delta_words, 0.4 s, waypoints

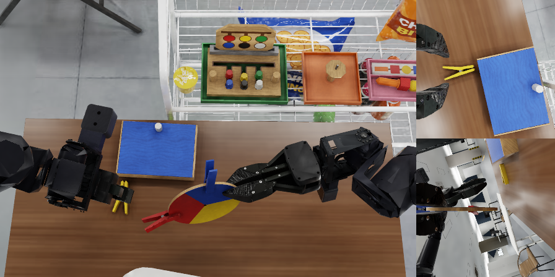R 38 876 181, -96 9 -28, 24 -31 -92, 6. L -192 971 196, 8 99 8, 96 -6 -27, 45. Camera 1070, 0 95 31, 100 0 0

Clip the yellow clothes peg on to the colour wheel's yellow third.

R right 0 tipaway 0 close 6 L right 1 down 11 near 22 ccw 7 tipleft 4 open 1
